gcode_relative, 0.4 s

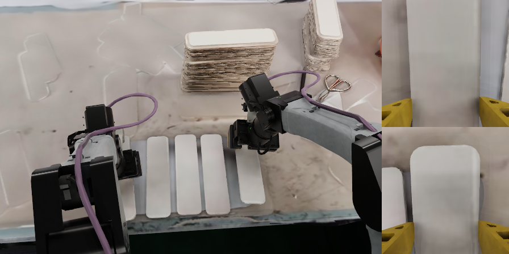R 433 1 49, 33 17 -93, 9 -99 -14, 57. L 337 315 38, 37 3 -93, 24 -97 6, 57. Camera -99 112 769, 63 4 -78, 6 -100 0

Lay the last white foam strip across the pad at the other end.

T1 G91 G1 X0.2 Y-0.1 Z-0.1 A0.0 B0.0 C0.1 S51.7
T2 G91 G1 X-0.6 Y0.2 Z-0.2 A-0.3 B0.3 C-0.3 S51.9
